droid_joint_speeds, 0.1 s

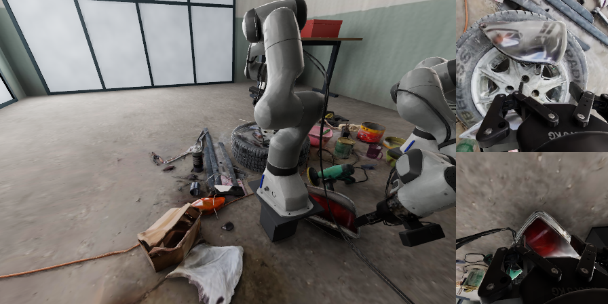R joints 88 69 40 -73 -59 105 150, -222 189 155, 38 -8 -92, 11 99 -3, 87. L joints 4 26 -28 -113 28 132 30, 573 233 316, 5 14 -99, 94 33 10, 88. Camera -492 829 740, 81 -28 -51, -33 -94 0

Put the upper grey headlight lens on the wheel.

done
